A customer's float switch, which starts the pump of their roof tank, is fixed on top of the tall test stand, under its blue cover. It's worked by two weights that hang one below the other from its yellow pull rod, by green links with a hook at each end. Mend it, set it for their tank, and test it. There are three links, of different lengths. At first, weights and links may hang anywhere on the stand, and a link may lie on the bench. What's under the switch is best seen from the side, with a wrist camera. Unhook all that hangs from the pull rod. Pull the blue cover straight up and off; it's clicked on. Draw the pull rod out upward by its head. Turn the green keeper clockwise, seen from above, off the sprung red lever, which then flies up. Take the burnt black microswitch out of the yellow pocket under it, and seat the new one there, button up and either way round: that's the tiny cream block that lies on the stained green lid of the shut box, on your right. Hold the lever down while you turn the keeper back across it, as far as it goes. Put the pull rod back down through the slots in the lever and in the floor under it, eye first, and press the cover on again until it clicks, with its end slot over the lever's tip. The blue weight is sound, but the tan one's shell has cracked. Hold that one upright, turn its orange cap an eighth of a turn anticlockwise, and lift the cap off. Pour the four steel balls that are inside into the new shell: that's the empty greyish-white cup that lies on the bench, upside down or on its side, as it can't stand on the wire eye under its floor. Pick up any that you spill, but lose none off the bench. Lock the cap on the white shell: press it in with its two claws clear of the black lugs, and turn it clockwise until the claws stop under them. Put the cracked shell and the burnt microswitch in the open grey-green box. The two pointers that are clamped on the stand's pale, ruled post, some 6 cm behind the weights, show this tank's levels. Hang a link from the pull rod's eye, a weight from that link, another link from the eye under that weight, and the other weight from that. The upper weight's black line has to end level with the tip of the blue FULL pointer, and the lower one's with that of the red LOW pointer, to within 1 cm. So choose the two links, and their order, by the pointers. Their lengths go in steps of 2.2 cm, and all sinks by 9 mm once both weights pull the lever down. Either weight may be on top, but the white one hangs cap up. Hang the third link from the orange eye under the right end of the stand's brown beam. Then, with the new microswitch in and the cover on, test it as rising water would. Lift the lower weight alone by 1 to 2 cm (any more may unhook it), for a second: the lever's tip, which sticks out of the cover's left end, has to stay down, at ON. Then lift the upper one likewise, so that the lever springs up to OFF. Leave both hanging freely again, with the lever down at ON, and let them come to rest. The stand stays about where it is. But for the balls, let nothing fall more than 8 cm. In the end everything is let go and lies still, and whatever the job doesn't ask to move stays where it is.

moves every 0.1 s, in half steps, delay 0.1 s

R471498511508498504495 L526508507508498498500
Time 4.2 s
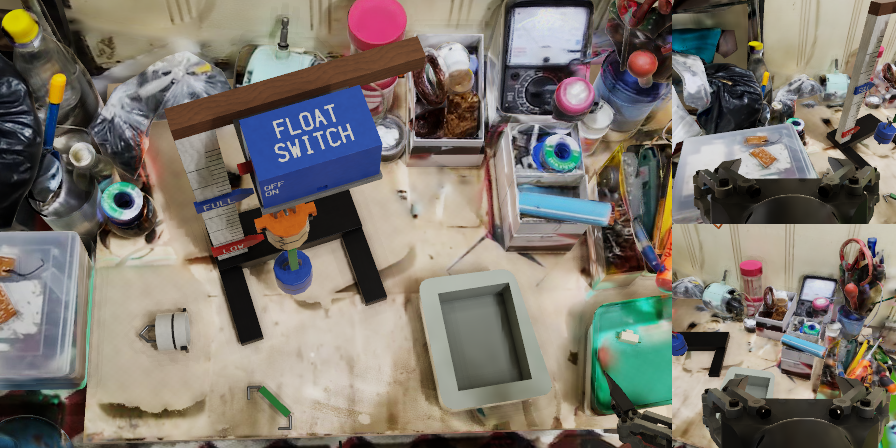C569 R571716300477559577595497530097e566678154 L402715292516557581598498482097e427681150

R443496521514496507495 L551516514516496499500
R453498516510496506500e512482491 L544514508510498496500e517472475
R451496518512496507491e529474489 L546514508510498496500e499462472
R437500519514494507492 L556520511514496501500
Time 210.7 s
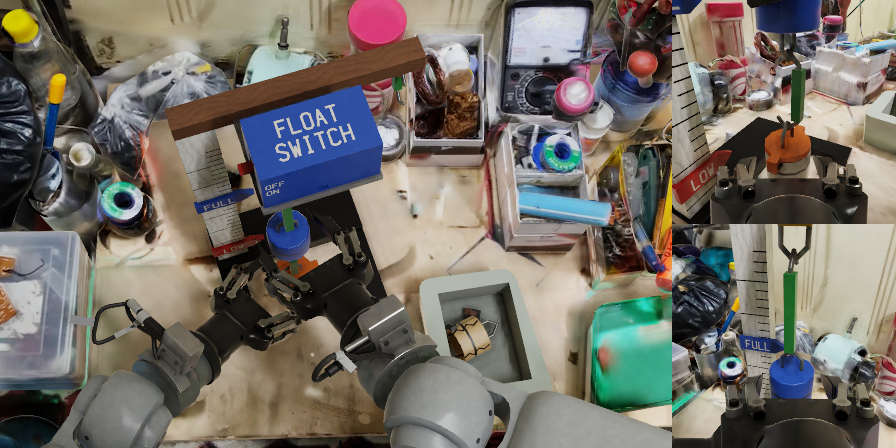C569 R481734340451542576584499555066e601687248 L484774340559542569576501435065e405707212

R500510494 L504504496
R500510494 L502504496
R500510494 L502504496
R500508494 L502504496
R500506496 L502504496
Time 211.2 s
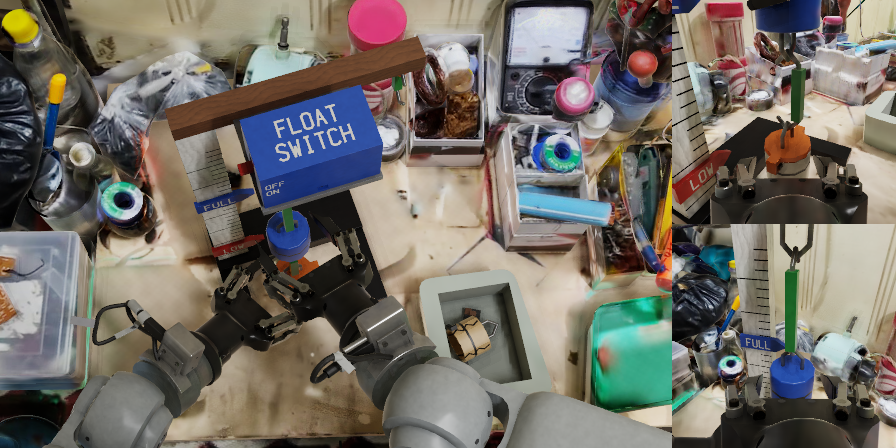C569 R481735339451543576584498555066e601687248 L484774340559542569576501435065e406707212

R500504498 L502504496
L502502496
hold
hold
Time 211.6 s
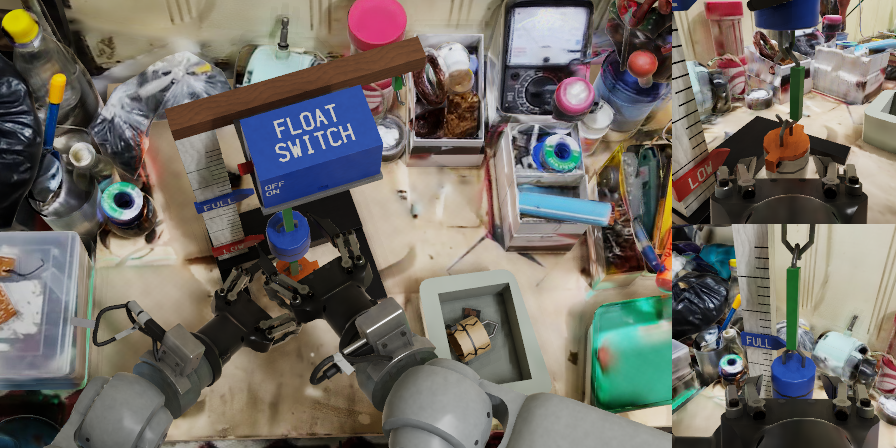C569 R481735339451543576584498555066e602687247 L484775339559542569576500435065e405707211

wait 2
R515488477 L483488479
R528476459 L470476465
R524478467 L469482473
R521480475 L479478481
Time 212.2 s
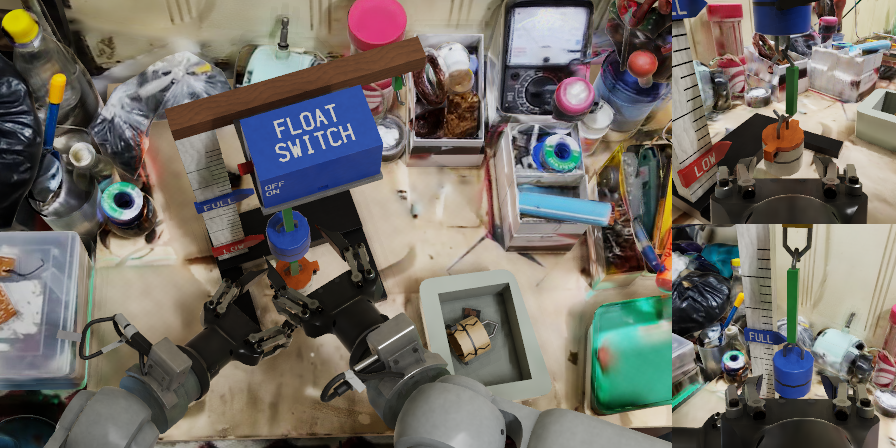C569 R484733334451544576584498555066e605685245 L481773334559542569576500435065e402705207

R519480475 L479480479
R519482475 L477486479
R515484481 L481486485
R513488485 L482488489
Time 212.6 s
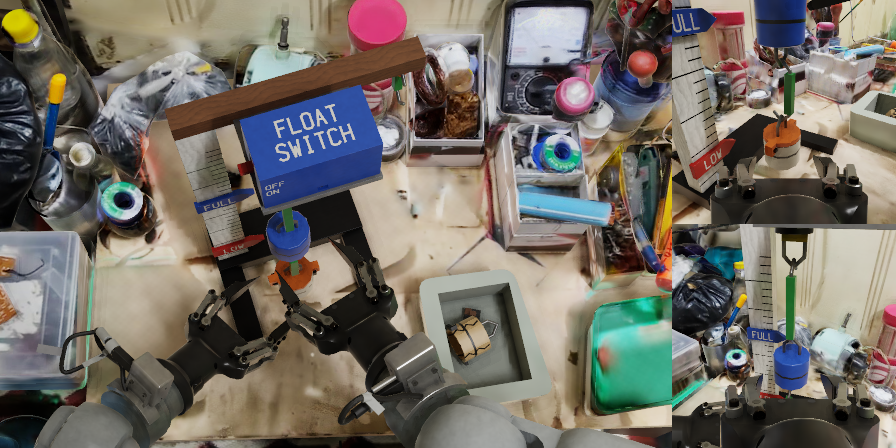C569 R487730329451543576584498555066e609681242 L477769329559542569576500435065e398703202

R509488486 L486492491
R509490488 L488494493
R506492490e507496484 L490494494
R506492492e507498484 L490494496
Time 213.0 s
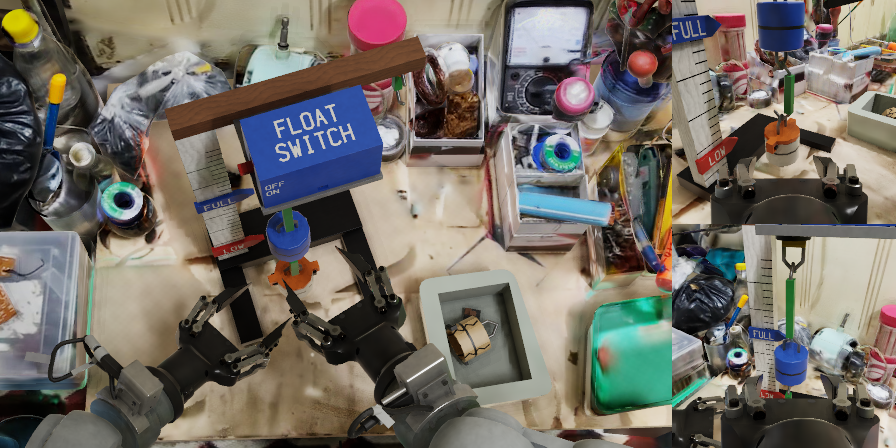C569 R489729326451544576584498555066e611680240 L475768327559542569576500435065e396701200

R506490494 L490494496
R508488496 L488492495
R506492498 L492496498
R504492502 L494498502
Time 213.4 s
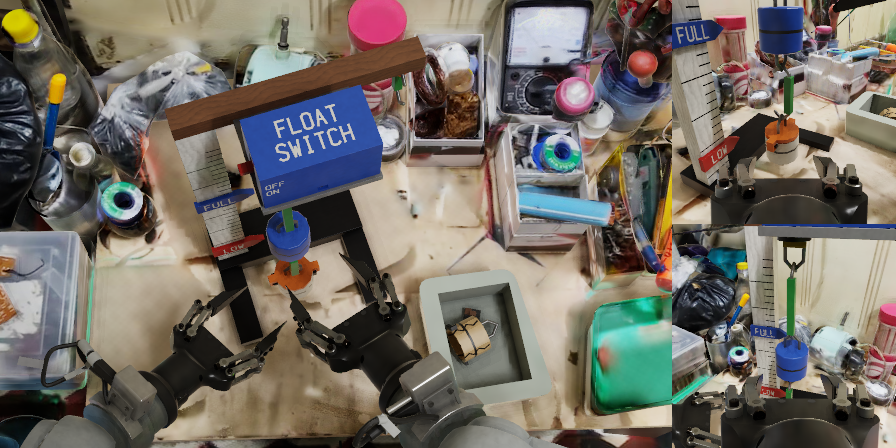C569 R490728325451544575583498555066e612679239 L474767326559542569576500435065e395700199

R502494502 L496498502
R502494502 L496500502
R502494504 L496500502
R502494504 L496500504
R502496504 L496500504
R502496504 L496500504
R502494504 L496500502
R502496504 L496500502
R502496504 L496500502
R502496504 L496500502
R502496504 L496500502
R502496504
R502496502
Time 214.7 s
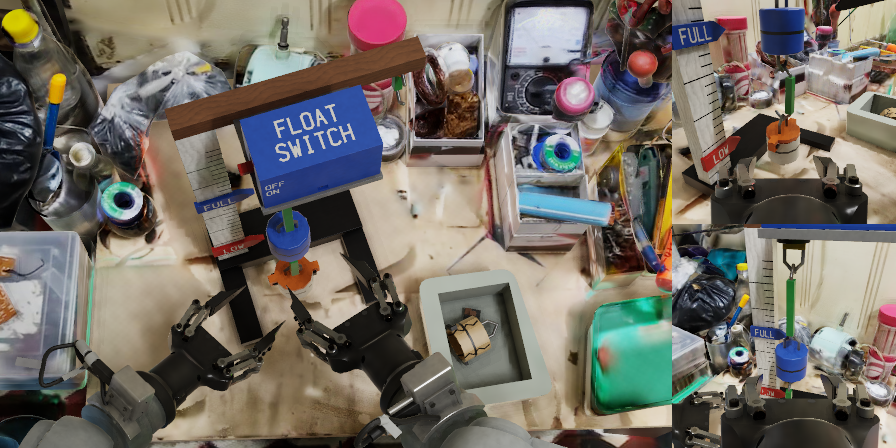C569 R490728325451543576583499555066e612679239 L474766326559542569576500435065e394700199

hold
hold
hold
hold
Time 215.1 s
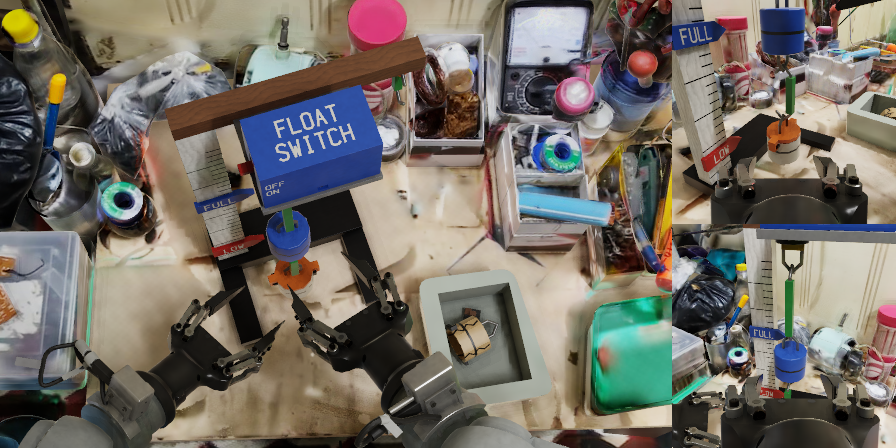C569 R490728325451543576584498555066e612679239 L474766326559542569576500435065e394700199

hold
hold
hold
hold
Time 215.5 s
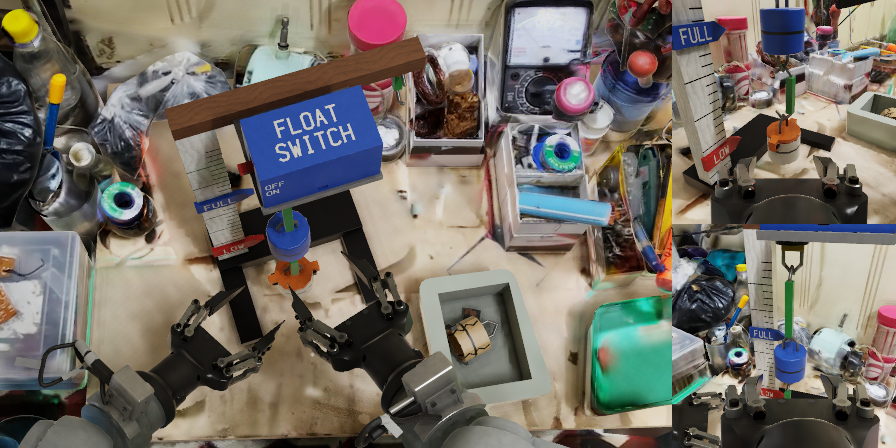C569 R490728325451543576584498555066e612679239 L474766326559542569576500435065e394700199

hold
hold
hold
hold
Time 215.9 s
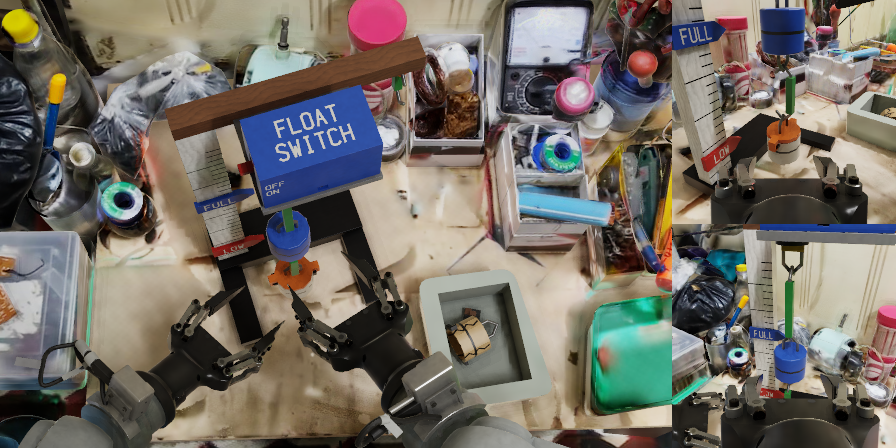C569 R490728325451543576584498555066e612679239 L473766326559542569576500435065e394700199

done
